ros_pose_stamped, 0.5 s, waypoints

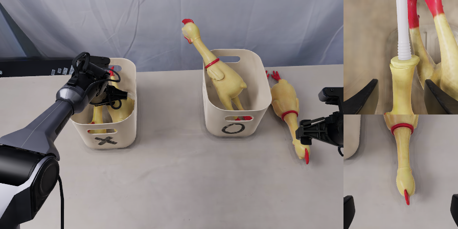R 347 -352 158, 49 -3 -87, -5 -100 0, 99. L 535 212 108, 49 17 -86, 0 -98 -20, 50. Camera -14 28 727, 61 -3 -79, -5 -100 0
right_pose: {position: {x: 0.3472, y: -0.3525, z: 0.1582}, orientation: {x: 0.968, y: -0.025, z: 0.251, w: 0.007}}
right_gripper: {position: 0.0992}
left_pose: {position: {x: 0.5349, y: 0.2123, z: 0.1082}, orientation: {x: -0.963, y: 0.026, z: -0.252, w: 0.094}}
left_gripper: {position: 0.0496}

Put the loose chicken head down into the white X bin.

right_pose: {position: {x: 0.3473, y: -0.3524, z: 0.1584}, orientation: {x: 0.967, y: -0.025, z: 0.252, w: 0.007}}
right_gripper: {position: 0.0996}
left_pose: {position: {x: 0.4830, y: 0.2164, z: 0.2094}, orientation: {x: -0.962, y: 0.025, z: -0.257, w: 0.086}}
left_gripper: {position: 0.0996}
